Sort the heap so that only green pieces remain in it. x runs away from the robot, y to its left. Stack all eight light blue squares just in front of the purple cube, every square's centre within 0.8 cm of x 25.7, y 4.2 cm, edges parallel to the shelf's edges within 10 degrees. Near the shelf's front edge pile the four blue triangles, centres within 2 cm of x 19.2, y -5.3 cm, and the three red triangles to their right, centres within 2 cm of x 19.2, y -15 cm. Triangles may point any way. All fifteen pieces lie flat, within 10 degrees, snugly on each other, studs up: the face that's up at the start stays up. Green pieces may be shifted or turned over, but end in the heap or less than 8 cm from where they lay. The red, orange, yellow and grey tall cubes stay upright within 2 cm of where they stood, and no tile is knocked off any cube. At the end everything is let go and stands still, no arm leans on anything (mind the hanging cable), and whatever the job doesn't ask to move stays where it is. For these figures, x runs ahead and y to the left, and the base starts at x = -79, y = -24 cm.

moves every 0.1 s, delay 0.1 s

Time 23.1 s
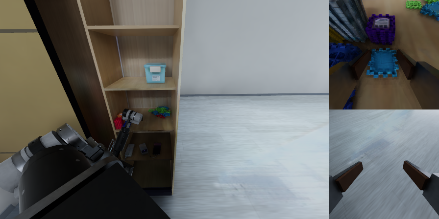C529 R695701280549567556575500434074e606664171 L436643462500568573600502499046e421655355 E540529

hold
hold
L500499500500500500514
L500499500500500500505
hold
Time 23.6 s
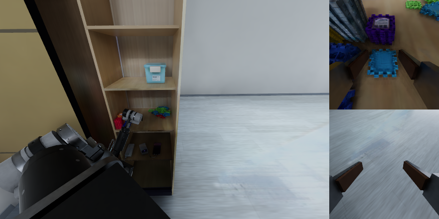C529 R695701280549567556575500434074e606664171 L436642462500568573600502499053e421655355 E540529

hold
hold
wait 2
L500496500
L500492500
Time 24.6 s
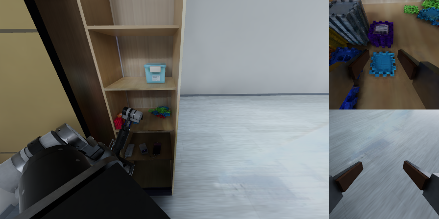C529 R694701280549567556575500434074e606664171 L439638462498568573600502500050e425653358 E540529

L548496506499503499500
L546496515500510499500
L533497527501519500500
L524498536502527500500
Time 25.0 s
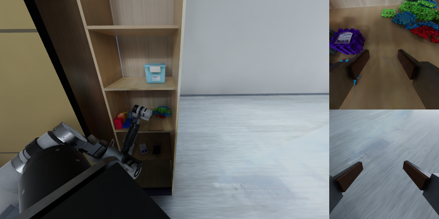C529 R695701279550567556575500434074e606664171 L457638467508569572599501488050e433650361 E540529

L520498538503528499505
L519498538502528498505
L519498538501528498500
L519497539502528498500e475465537
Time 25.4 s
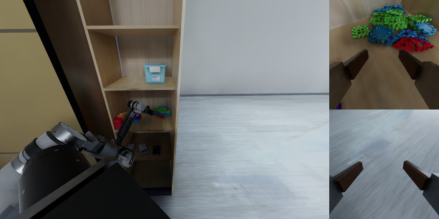C529 R695701280549567556575500434074e606664171 L468637483540566563584500446055e420642374 E540529

L517497534502525498500
L513496529501520499500
L509497520500514499505
L505497513500508499505
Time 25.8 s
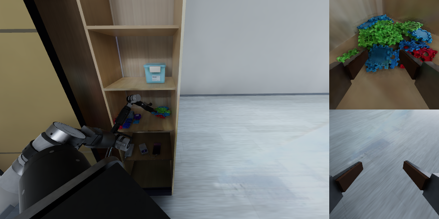C529 R695701280549567556575500434074e606664171 L475637497562564546560500420057e413628388 E540529

L503498506500504500500
L501498501
hold
hold
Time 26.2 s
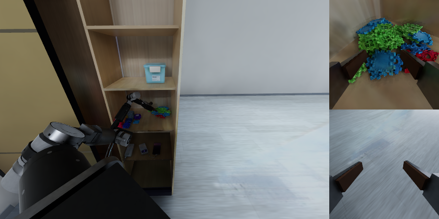C529 R695701280549567556575500434074e606664171 L476636499564563543556500417059e413623391 E540529

L500502501
L501505501
L501506501
L501507501
L501506500
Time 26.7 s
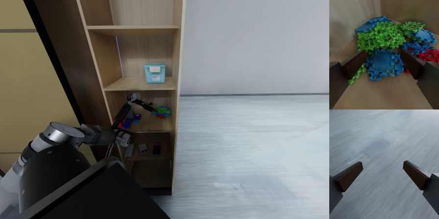C529 R695701280549567556575500434074e606664171 L477639500564563543556500417059e413623391 E540529

L500505499
L500504500
L500503500
hold
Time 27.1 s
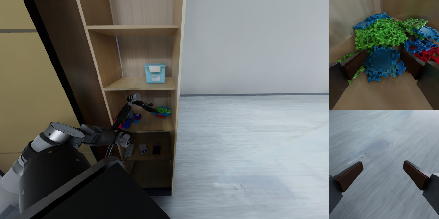C529 R695701280549567556575500434074e606664171 L477641500564563543556500417059e413624390 E540529

hold
L500500500500500499469
L500500500500500499469
L500501500500500500481
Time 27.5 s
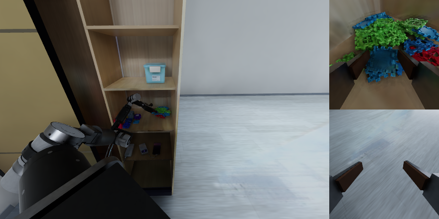C529 R695701280549567556575500434074e606664171 L477641500565563543556500417049e413624390 E540529

L500500500500500500481
L500500500500500500481
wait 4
L500497500
L500494500
L500492500
L500491500
L495489491500492501490
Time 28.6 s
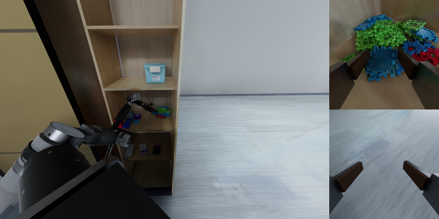C529 R695701280549567556575500434074e606664171 L477639500565563543555500417049e413625390 E540529

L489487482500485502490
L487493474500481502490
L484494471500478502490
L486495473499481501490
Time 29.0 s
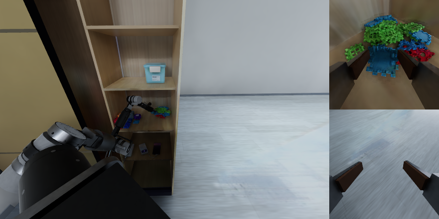C529 R695701280549567556575500434074e606664171 L470634490547565559578502437046e415635381 E540529

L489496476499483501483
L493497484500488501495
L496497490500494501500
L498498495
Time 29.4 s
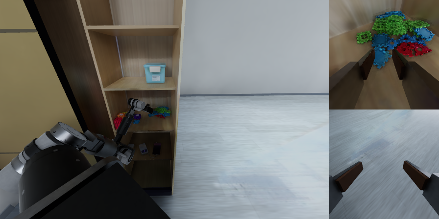C529 R695701280549567556575500434074e606664171 L466633482535567566587503451030e419641375 E540529

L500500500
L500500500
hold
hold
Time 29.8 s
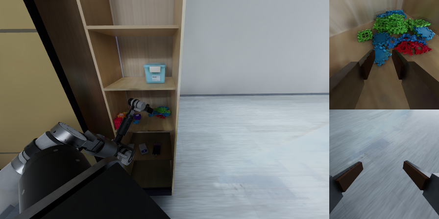C529 R695701280549567556575500434074e606664171 L466633482534567566588503452030e420641375 E540529

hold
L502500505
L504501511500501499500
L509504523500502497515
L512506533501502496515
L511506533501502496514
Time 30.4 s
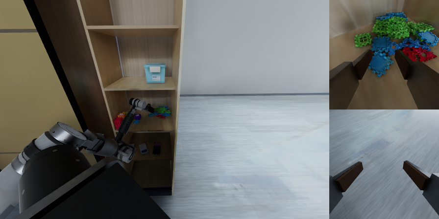C529 R695701280549567556575500434074e606664171 L470635491538565566587500450044e421638378 E540529

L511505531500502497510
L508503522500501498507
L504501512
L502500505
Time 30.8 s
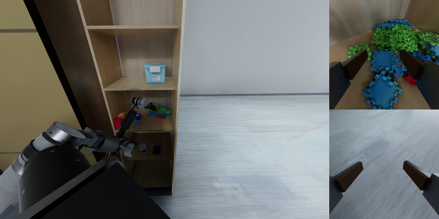C529 R695701280549567556575500434074e606664171 L473637501541563565586497449058e423634382 E540529

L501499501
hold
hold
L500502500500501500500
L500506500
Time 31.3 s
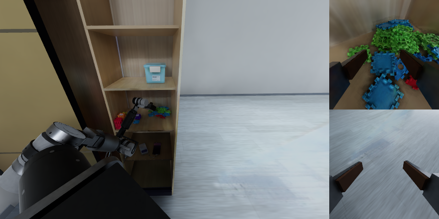C529 R695701280549567556575500434074e606664171 L474638501542563565586497448058e423634382 E540529

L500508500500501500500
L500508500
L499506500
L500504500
